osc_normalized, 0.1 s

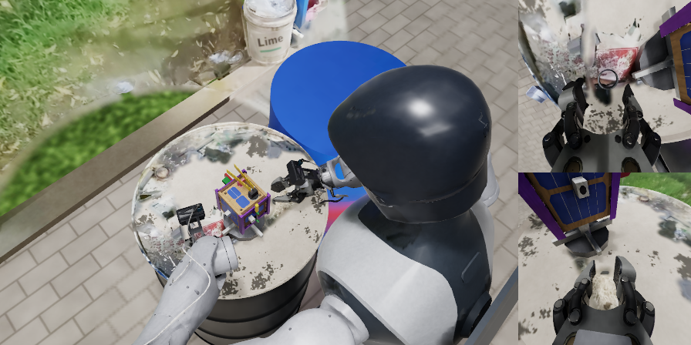R 380 -81 48, 54 77 -34, 82 -58 0, 33. L 406 173 57, 47 -21 -86, -43 -90 -1, 64. Camera -13 398 1192, 36 -37 -86, -72 -70 0

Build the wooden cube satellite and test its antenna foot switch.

[0.000, 0.000, 0.000, 0.000, 0.000, 0.000, 0.44, 0.007, 0.007, 0.006, 0.002, -0.006, 0.001, -0.08]
